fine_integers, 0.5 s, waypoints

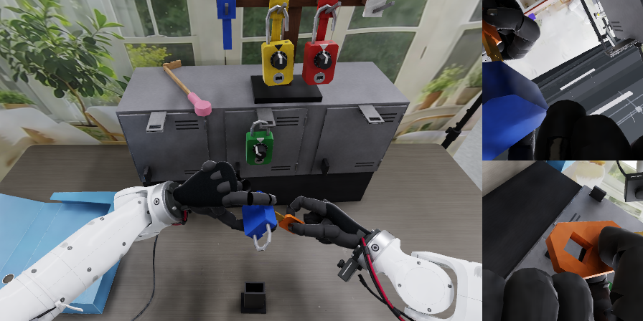R 409 -108 217, -8 99 -7, -98 -6 18, 4, tips -23 -146 194, -15 -148 186, -16 -120 109, -5 -119 103, 9 -115 89. L 403 -41 267, -3 -78 -63, 17 -62 77, 54, tips -51 140 180, -32 200 181, -9 140 101, 4 137 77, 16 137 66. Camera 78 -9 697, 73 0 -69, 0 -100 0
40864,-10754,21690,-12294,13695,13603,418,-2347,-14587,19358,-1470,-14780,18625,-1588,-11982,10908,-489,-11889,10294,893,-11507,8922,40251,-4063,26654,22418,1806,-1264,5405,-5060,14016,17979,-3225,20009,18064,-871,13970,10149,438,13694,7692,1574,13687,6568

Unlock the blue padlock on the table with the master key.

40766,-10069,22168,-12312,13722,13615,0,-2346,-14587,19358,-1498,-14847,18676,-1588,-11982,10907,-493,-11892,10287,902,-11500,8936,40265,-4042,26668,22405,1802,-1272,2973,-5084,14018,17973,-3246,20035,18066,-872,13970,10147,436,13695,7690,1566,13695,6554
